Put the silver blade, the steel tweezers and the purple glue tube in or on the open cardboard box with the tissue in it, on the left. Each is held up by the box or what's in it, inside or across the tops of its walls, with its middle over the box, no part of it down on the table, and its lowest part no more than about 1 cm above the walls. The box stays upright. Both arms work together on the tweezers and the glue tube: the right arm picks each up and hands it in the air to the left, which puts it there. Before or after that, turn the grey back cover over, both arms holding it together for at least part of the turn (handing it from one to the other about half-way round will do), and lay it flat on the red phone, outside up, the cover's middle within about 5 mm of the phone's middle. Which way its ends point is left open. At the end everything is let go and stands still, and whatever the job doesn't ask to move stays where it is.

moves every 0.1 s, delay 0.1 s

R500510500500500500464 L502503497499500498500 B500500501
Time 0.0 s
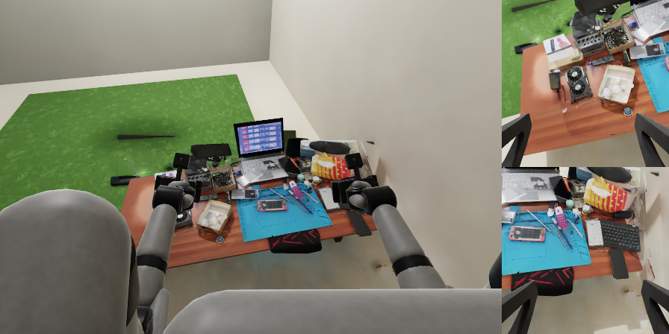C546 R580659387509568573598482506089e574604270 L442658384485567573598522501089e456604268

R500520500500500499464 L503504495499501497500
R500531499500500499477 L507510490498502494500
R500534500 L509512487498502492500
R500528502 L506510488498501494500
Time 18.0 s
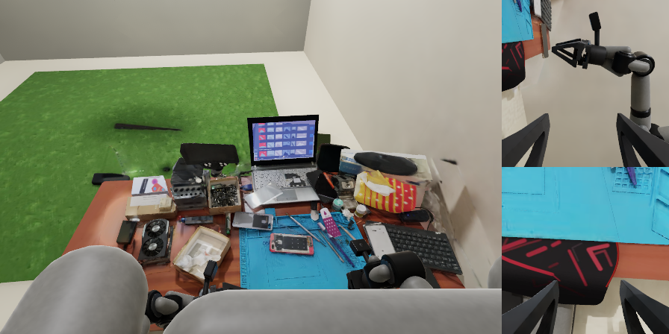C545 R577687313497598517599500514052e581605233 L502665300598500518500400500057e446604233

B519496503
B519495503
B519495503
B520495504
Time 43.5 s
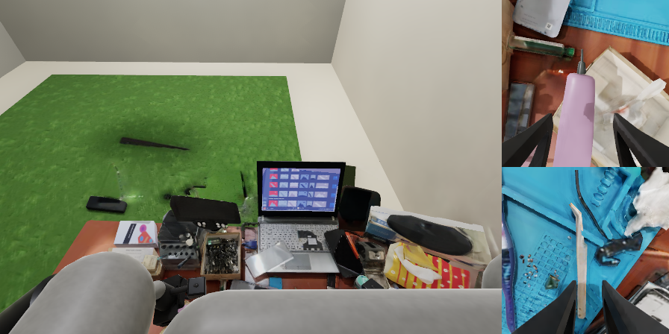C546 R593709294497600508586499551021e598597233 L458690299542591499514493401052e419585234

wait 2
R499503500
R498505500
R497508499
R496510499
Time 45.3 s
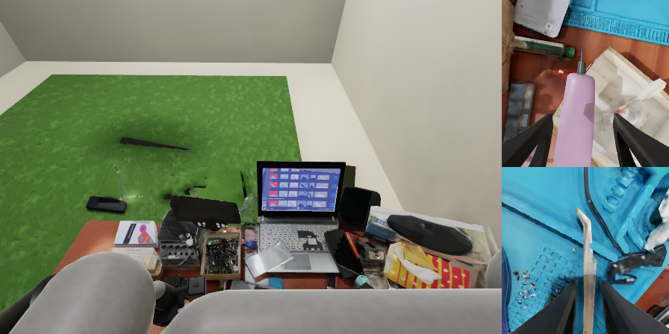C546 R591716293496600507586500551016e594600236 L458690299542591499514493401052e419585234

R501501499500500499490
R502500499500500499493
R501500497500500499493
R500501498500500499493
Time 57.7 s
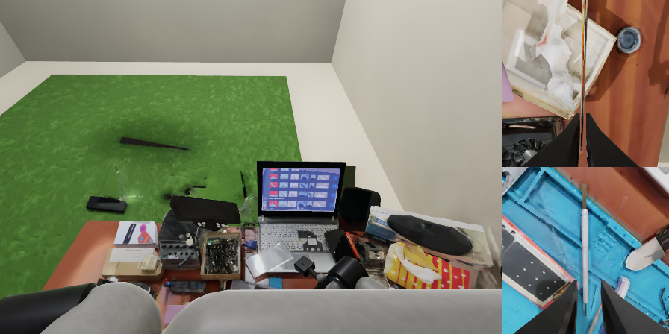C546 R549697306496600506579499562019e588603249 L441686270517599499497499400005e407558246

R498502499 L502502499
R499502499
R499502498
R499502498
R499502498 L501501500
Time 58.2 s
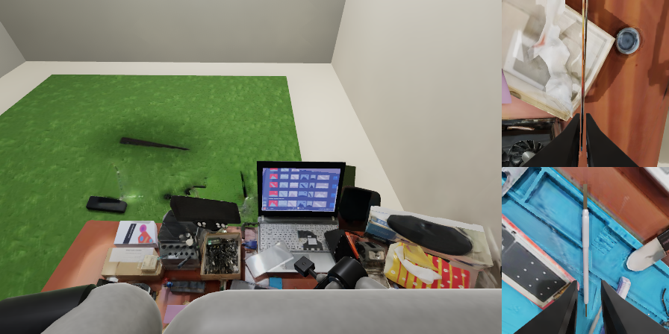C546 R549698305496600506579500562019e588603249 L441687269517599499497499400005e407558246

L501501500
hold
hold
R497504504 L501505500
R494507507 L501509500
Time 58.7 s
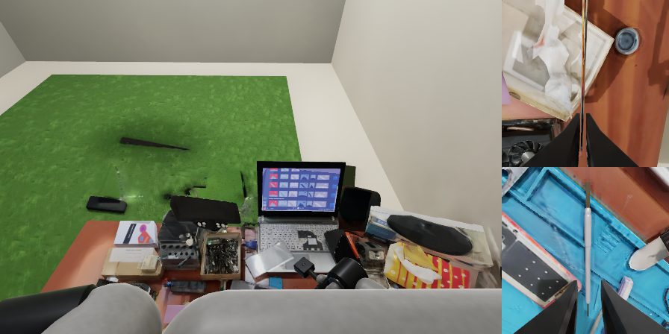C546 R548698305495600506579500562019e587603249 L441687269517599499496500400005e407559245

R490514512 L501518497500499499496
R488517518 L502524495
R487521518 L502526494
R488524515 L504526495499498499496e512527483
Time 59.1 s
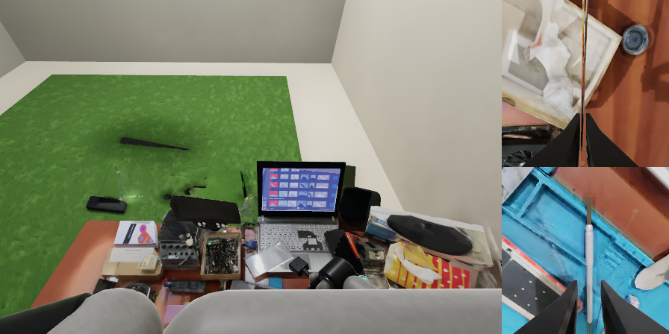C546 R545705308496600505579500561019e582605253 L441693269517598500496501400005e409566239

R493523509 L502521497e510520493
R495519505 L502514505
R498513504 L499508513
R500509504 L498507507
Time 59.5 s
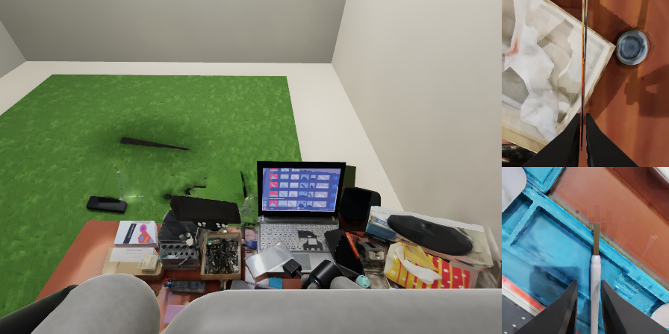C546 R542713310495600505579501562019e575607258 L442701267518598499498500400005e413573234

R501506504 L500505501
R501504502 L499503502
R501501503 L498502502
R501500504 L498502502
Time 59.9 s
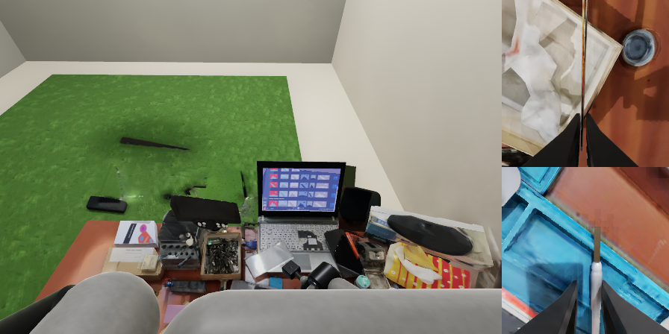C546 R542716310495600505579501562019e573607259 L443703267519598499498500400005e414575233

R501500504501500500481 L499501503500500501522
R502500504501500500481 L499501503500500501522e499500506
R502500503501500500493 L499500503500500500517e499499506
R501500502501500500494 L497500503
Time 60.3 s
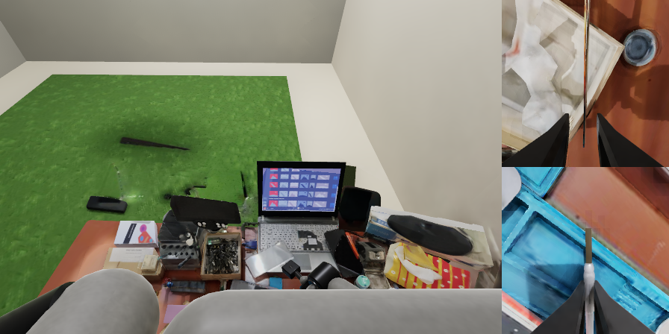C546 R542716311495600506579501562007e573607259 L443703268518598499497499400024e414575233

R501500502501500500494 L497501501
L501502497
L501502497
R499498501 L501496499
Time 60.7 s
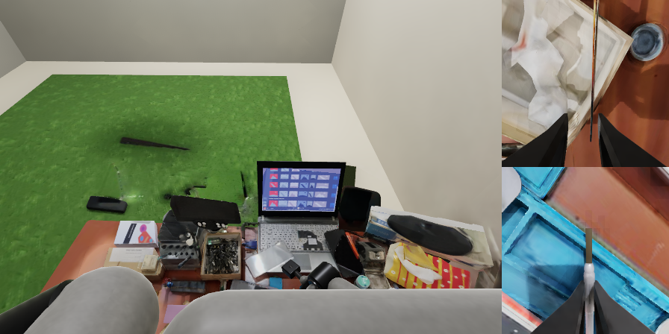C546 R542716311495600506579501562007e573607259 L442703269518598500497500400025e414575234

R499495501 L500490500
R500490499 L501482502500499500500
R502487496 L504478502499498499500
R502482496 L510476503497495498500
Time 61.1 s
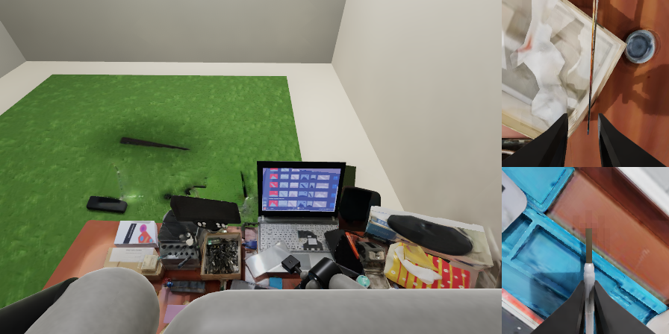C546 R541712314493599508579500561007e575607258 L443698269519598499500499400025e412571237

R501479493 L512476507496492497500
R499480493498501501494 L518481513495489495500
R498482493497502503494 L521488514494487494500
R496487493496504505494 L526492513493486493500
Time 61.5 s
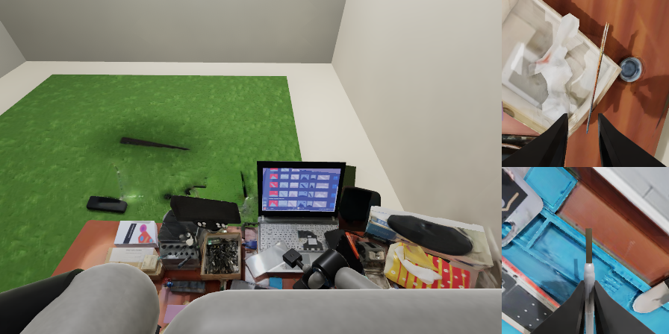C546 R540702314491599507579502561007e580605256 L448690271524597496514492401025e409565241

R496491495496506507494 L531494513493484492500
R493494494495507509494 L532494514493484492500
R489496492494507510494 L531494515493484492500
R488497492494507510494 L532494515493484491500
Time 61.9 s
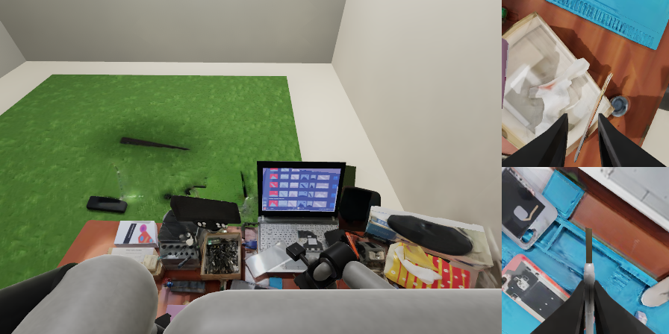C546 R539697314482598505583513553007e581605254 L459687275535593492534479408025e411569241

R487496493495507511494 L531494516493484491500
R487495494495507511494 L530494517493484492500
R487496494494507511494 L529494517493484492500
R487496494494507511494 L530493517493484492500
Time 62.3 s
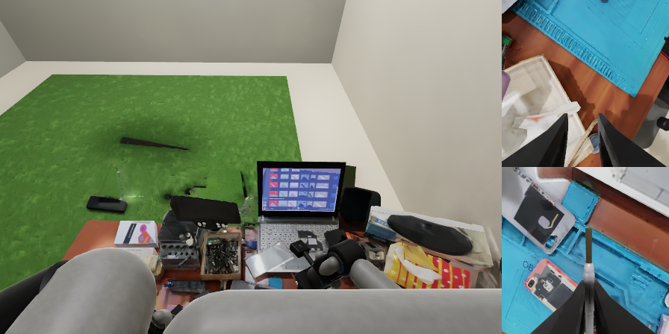C546 R535695314469595501586528544007e581606252 L471685280548587492551465422025e414575239

R486495495495507511494 L529494517494483492500
R486495494495508512494 L528495516494483492500
R486495494494508512494 L527496515493483493500e512518499
R487495494494507511494 L528496514492484493500e513519499
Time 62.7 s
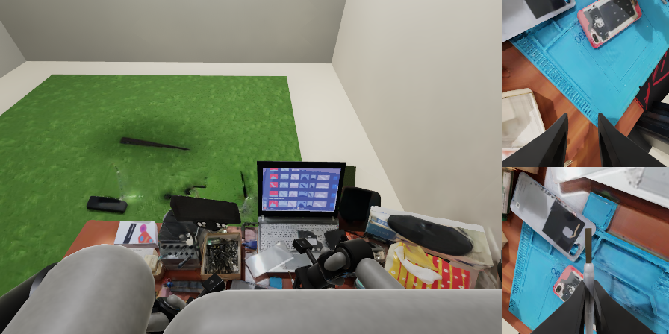C546 R531692314455589500584543532007e580607250 L482682285559581496563451440025e418582237

R485495495495507511494 L528494517493484493500
R486495495495507512494 L529494516493483492500
R486495494494507512494 L527495516494483492500
R487495494494507511494 L529497511493484492500
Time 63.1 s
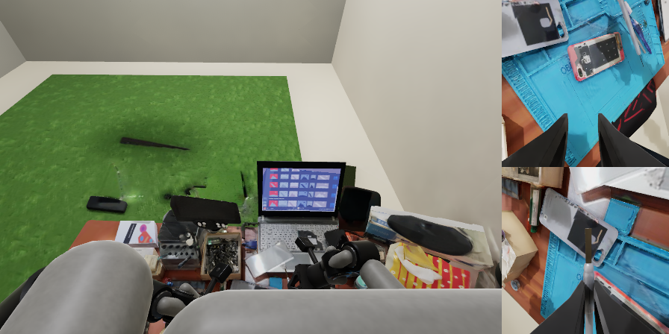C546 R527689314442581501579557521007e578609248 L493680292567574503569439462025e424589236

R486495495495507511494 L529497509492484492500
R490499493496504507494 L518497508495490495500
R492500492496504506494 L514498507496492496500
R492499494496504507494 L514499508496491496500
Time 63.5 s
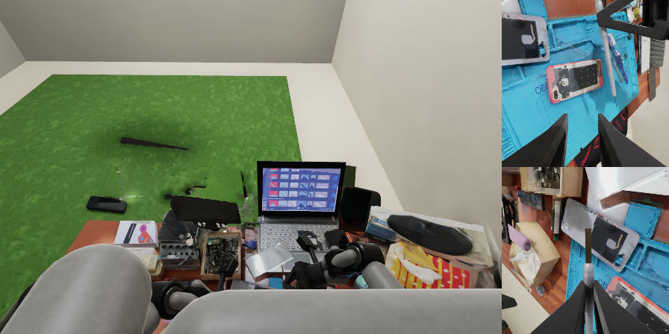C546 R523687314433574503574567512007e575610246 L502678295573568509568430480025e431596233

R492499494496504507494 L515499507496490496500
R493500494496502505494 L511499504497494497500
R494501494497502504494 L508500503498495498500
R495501494497502504494 L507500504498495498500
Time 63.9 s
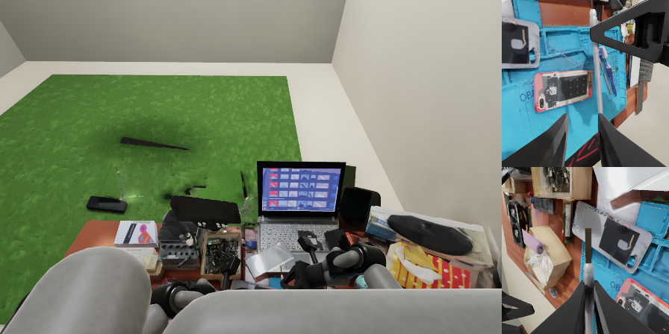C546 R521686314428569504569572507007e574610246 L507677297574565514567426491025e436599231

R495500495497502504494 L508499504498495498500
R495501494497502504494 L507500504498496498500
R495501494498501503494 L505500503498497499500
R496502493498501503494 L504501503498497499500
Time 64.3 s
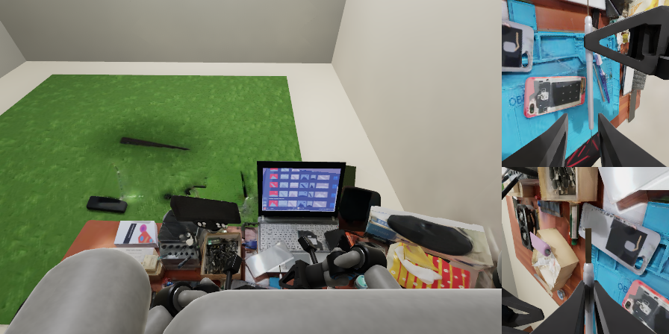C546 R520685314426567505567574504007e573610245 L509677299575564516565424497025e438601230

R496501495497501503494 L505500503499496498500
R497501495498501502494 L504501502499497499500
R497502495e504500500 L502501500
R498502495e504500500
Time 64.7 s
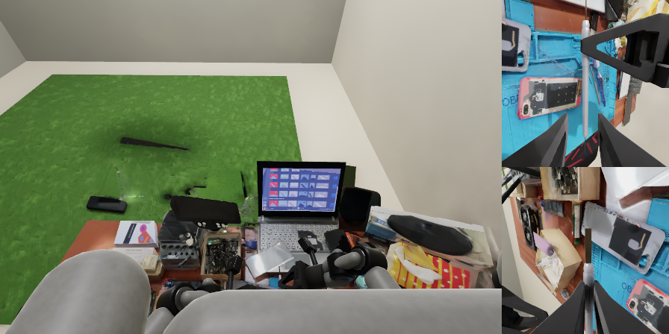C546 R519684314424564506564577502007e573611245 L511677299575563518564423501025e440602230

R500504495
R501504497
R500502499
R500502499
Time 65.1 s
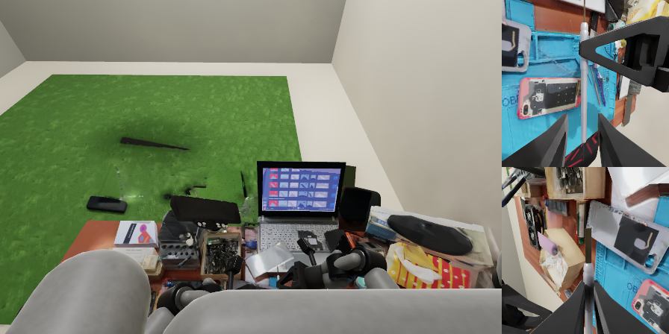C546 R518684313423564505564577501007e573610245 L511677299575563518564423501025e440602229

hold
hold
hold
hold
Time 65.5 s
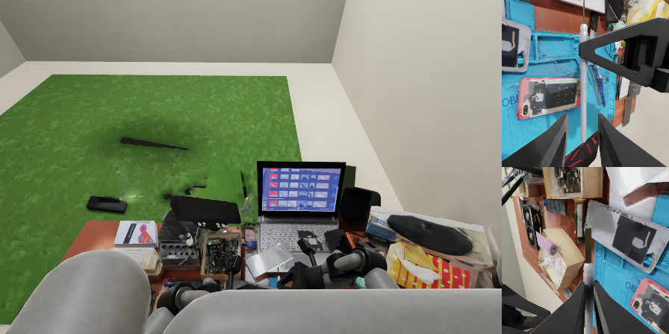C546 R519684313423564505564577501007e573610245 L511677299575563518564423501025e440602229

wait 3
L503504502
L507507504
L513513506501501500500
L519515509
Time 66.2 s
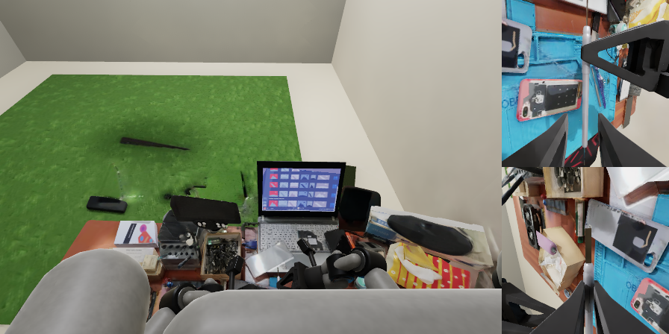C546 R519684313423564505564577501007e573610245 L512679300575564518565424502025e442603230

L519513509
L517511509
L512507506
L508504504
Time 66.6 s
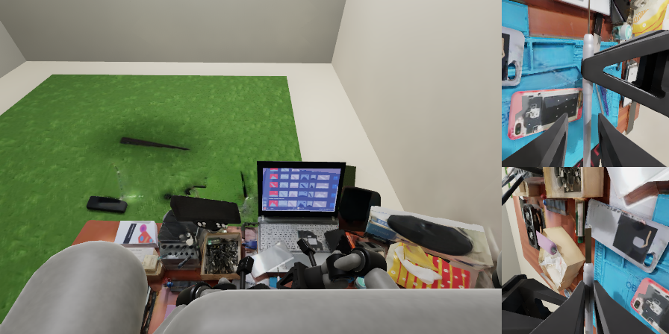C546 R519684313423564505564577501007e573610245 L519684302575564518565424501025e447606234

L503502503501500499475
L501501501501500499475
L501501500501501500488
L500502501501501500495
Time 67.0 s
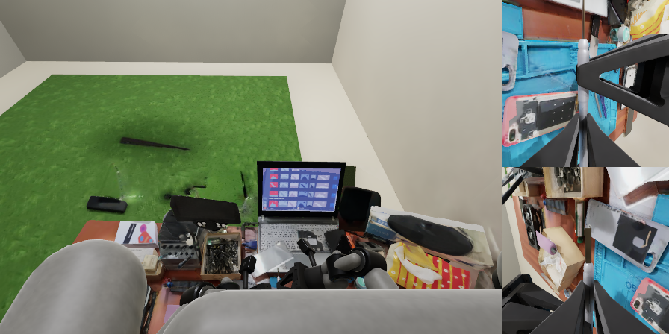C546 R519685313423564505564577501007e573610245 L520684303576563519564423501006e448607235

L500502501501501500495
L499501500500500500495
R500500500500500501518
R500500500500500501518
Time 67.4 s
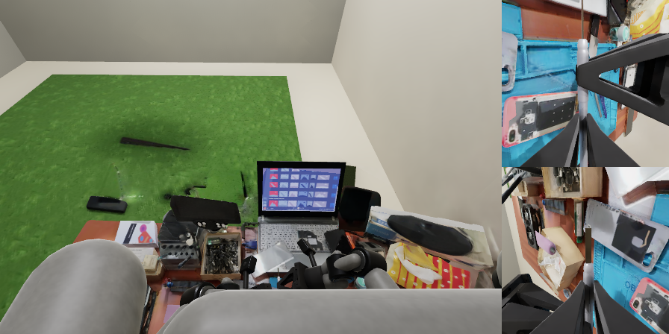C546 R519685313424564505564577501008e573610245 L520685303576563518564423501006e448607235

R500501500500500500515
hold
hold
hold
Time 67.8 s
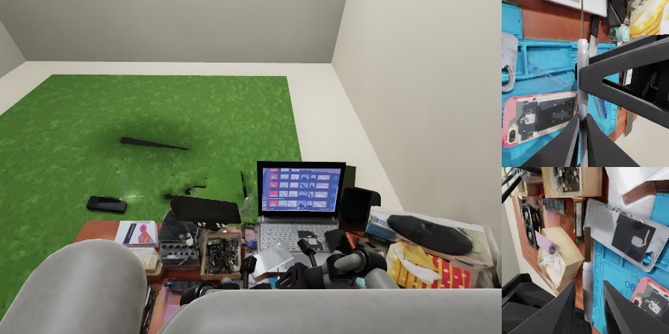C546 R519685313424564505564577501023e573610245 L520684303576563519564423501006e448607235

hold
R504498500500500500505
R507495500500500500505
R517491498500501501528 L499499499501502501495
R525489495500501502526 L498497499501503502495
R531489489500501503540e528491487 L495495499503505503495
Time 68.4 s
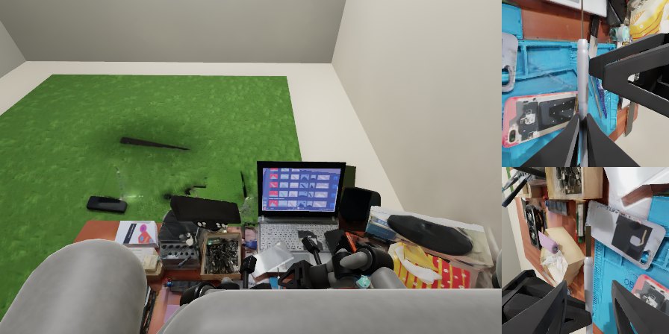C546 R523682313423563506563577501044e576610243 L520684303576563518564423500006e448607235

R532489487501501504527e530488485 L493494498503507503495
R533491488501501503515 L491495497503508504495
R533493488501502504515 L489495497504509505495
R531492487502502506514 L488495496505510505495
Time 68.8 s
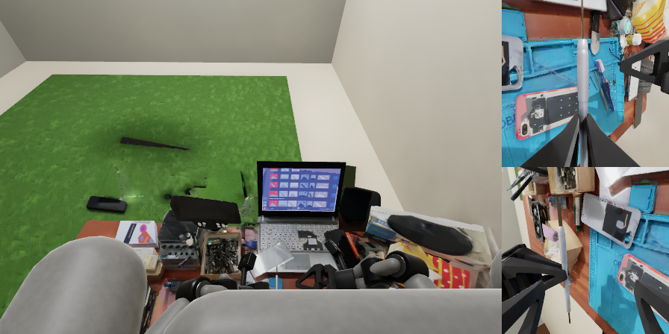C546 R536677309420559508559581500079e586605238 L517682302574566515567426491006e444605236

R534495485502502505509 L486495495505511505495
R520497490501501503500 L490498497503507503495
R519496490501501503500 L486499496504510504495
R524493490502502506500 L479500492506514507495
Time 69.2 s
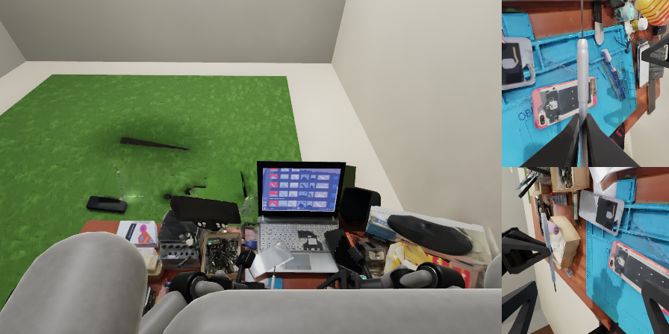C546 R547675305417554511554584500089e594600233 L513680301572569510569431479006e438601238

R526497489501501504500 L470501492508517509495
R517499492 L469502492508517509495
R506499496 L470503491508517509495
R502500498 L471502493508517508495
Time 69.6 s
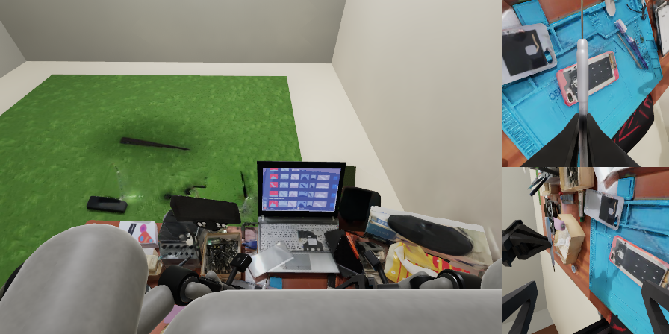C546 R555673302414550512551586500089e599597231 L502680297564577502569443457006e429594242

L471502493508517508495
L470502493508517508495
L471502492508517508495
L470503493508517509495
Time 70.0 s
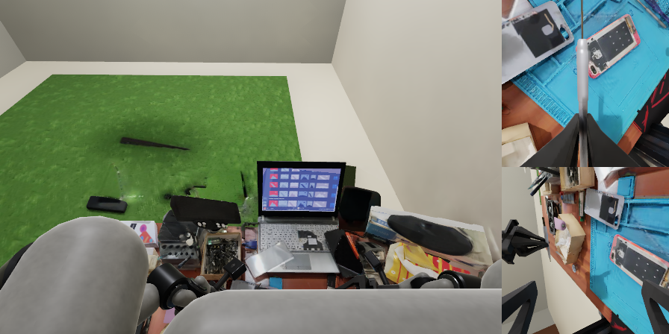C546 R555673301414550512550586500089e599596231 L491681294555583496562456435006e422586245

L471502493508517508495
L471501493508517508495
L470502492507517508495
L471502492507517508495
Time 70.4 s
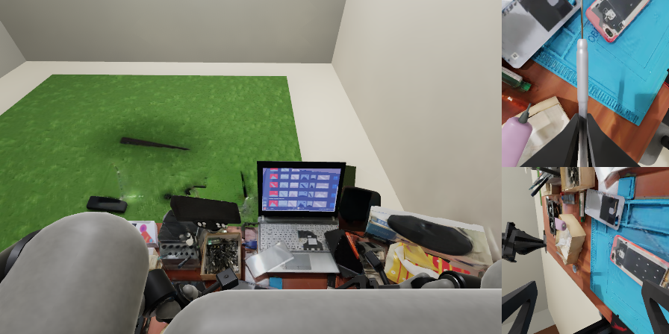C546 R555673301414550513550587500089e599596231 L480682291543590494548471417006e417578247

L471502492508516508495
L472502492508516508495
L471502491507517509495
L474501492507516508495
